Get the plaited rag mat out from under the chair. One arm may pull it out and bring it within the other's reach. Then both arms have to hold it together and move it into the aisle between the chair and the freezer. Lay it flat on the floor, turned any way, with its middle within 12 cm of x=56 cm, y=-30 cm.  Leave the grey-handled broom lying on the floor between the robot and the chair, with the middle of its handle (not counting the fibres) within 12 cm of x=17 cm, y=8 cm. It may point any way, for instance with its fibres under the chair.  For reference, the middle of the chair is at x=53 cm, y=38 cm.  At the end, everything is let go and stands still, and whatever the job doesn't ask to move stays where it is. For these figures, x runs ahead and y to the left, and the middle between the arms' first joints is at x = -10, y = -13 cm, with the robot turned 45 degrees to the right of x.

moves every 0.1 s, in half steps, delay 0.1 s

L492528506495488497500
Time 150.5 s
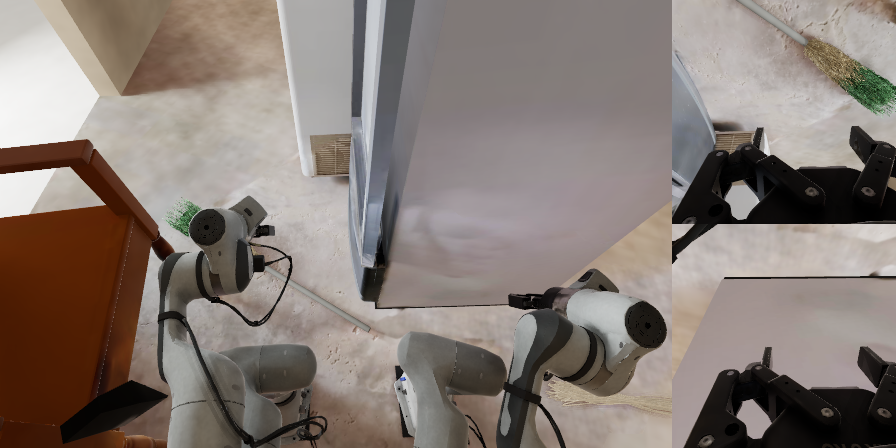C558 R624720331499588547400500497088e561716213 L442718378497587550400498497088e461675228

L484556515489478493500
L483560519489480495500
L487554521491480496493
L486556515491476494493
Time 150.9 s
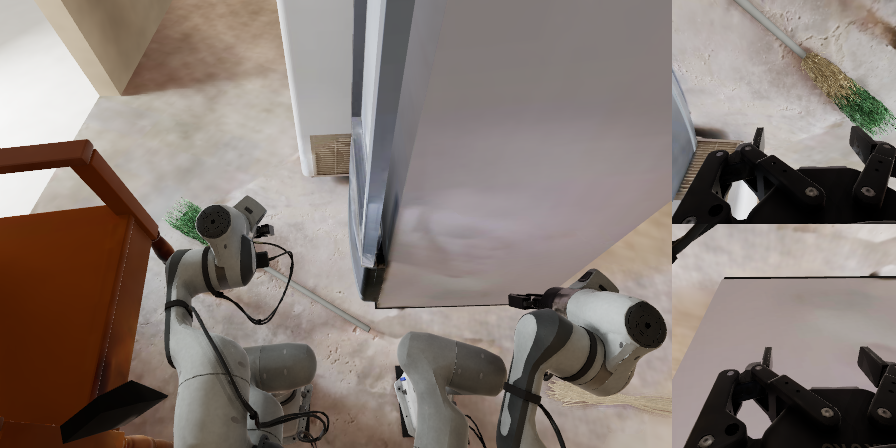C558 R624720331499588547400500497088e561716213 L439729381495590542402502482087e463668235

L486556515491478494494
L485556519491478494500
L486558517489476493500
L486554517491480496500
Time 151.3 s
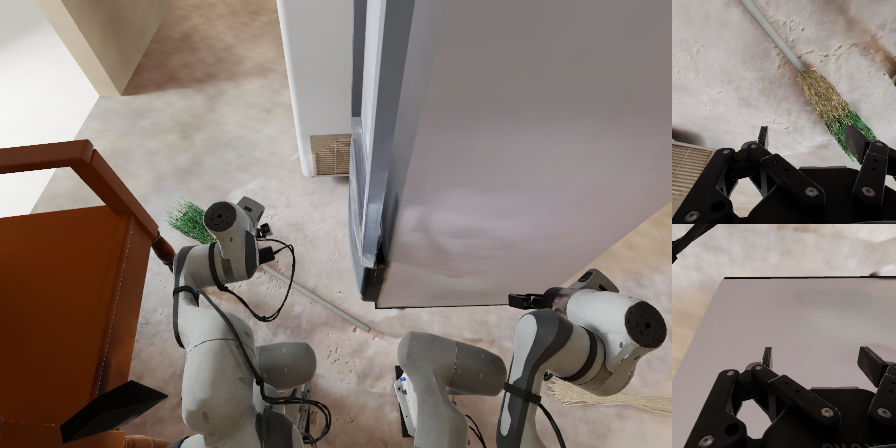C558 R624720331499588547400500497088e561716213 L436740383493593535406505467080e465662244

L487554519491480494493
L486556517489476493493
L486554517489478495495
L485554521491478496500
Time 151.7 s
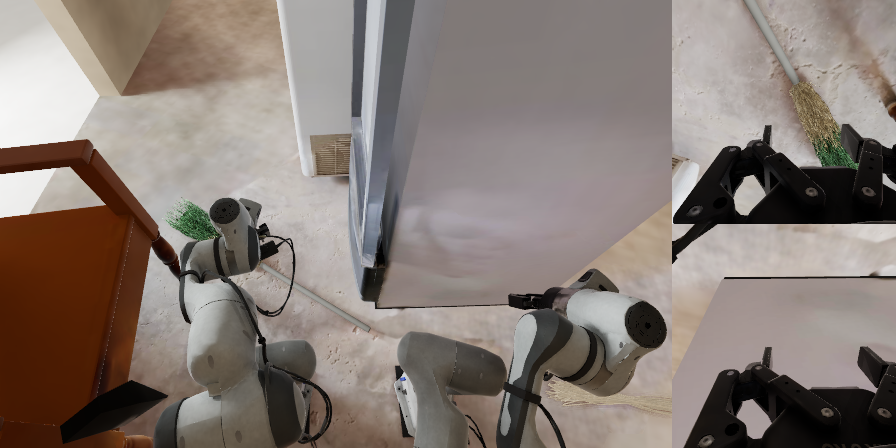C558 R624720331499588547400500497088e561716213 L433752386492596526413506452073e465655258

L486556517489476493500
L486554515491480494500
L487554521491480494493
L485556519489476493493
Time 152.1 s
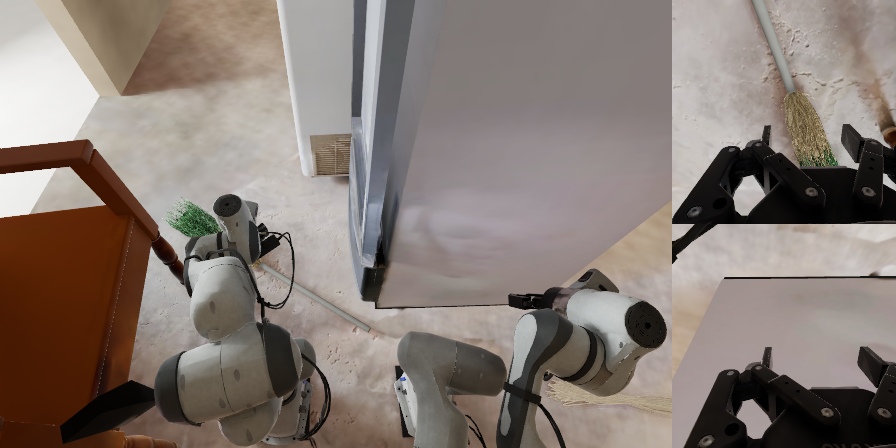C558 R624720331499588547400500497088e561716213 L430764390493598518422506438074e463650274

L484554517489480493494
L487556521491480494500
L488552516491478494500
L488552516491480494500
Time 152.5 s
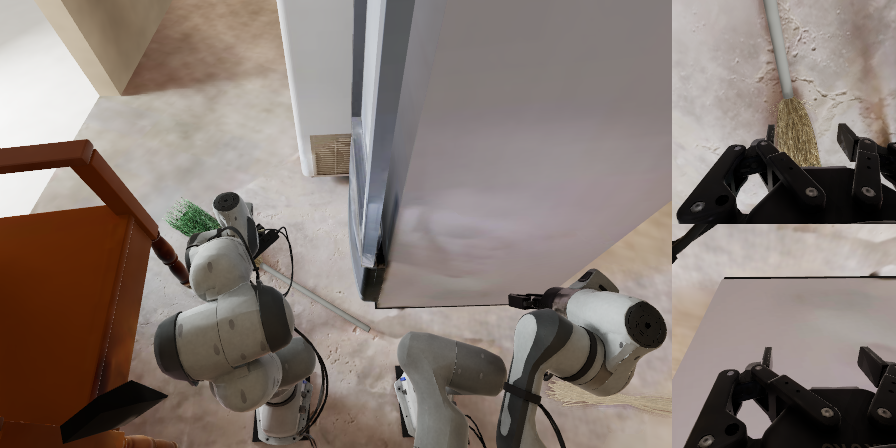C558 R624720331499588547400500497088e561716213 L427775392495599510434504425067e459648289

L493530513495488497500
L494520509497490497493
L495520505497490497493
L492528506495490497494
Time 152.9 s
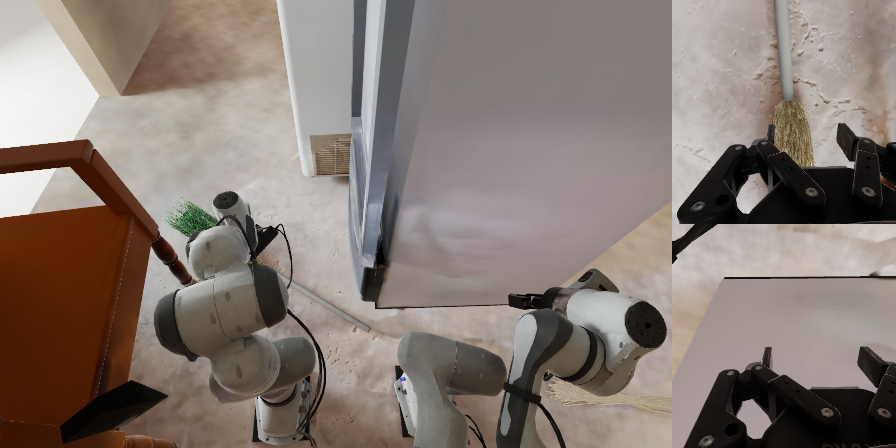C558 R624720331499588547400500497088e561716213 L426782394498600505442503419063e456649299

L493524511494492499500
L496516507496494499500
L497514503498494500500
L497514503499494498500
